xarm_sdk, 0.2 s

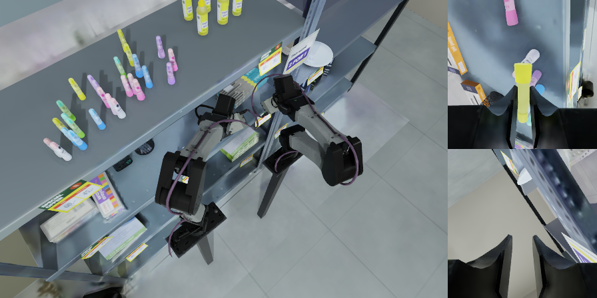R 154 -406 132, 42 -71 -57, 81 1 59, 24. L 225 1 106, 43 -24 -87, -87 15 -47, 14. Camera -228 296 967, 37 -31 -87, -64 -77 0
right.set_servo_cartesian([153.7, -406.4, 132.1, 133.9, 35.0, 59.6])
right.set_gripper_position(239)
left.set_servo_cartesian([224.9, 0.7, 106.4, -151.7, -8.3, -104.5])
left.set_gripper_position(137)

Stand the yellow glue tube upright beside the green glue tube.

right.set_servo_cartesian([153.8, -406.4, 132.2, 133.8, 35.0, 59.6])
right.set_gripper_position(234)
left.set_servo_cartesian([227.3, 43.1, 117.5, -149.8, 6.1, -109.5])
left.set_gripper_position(0)
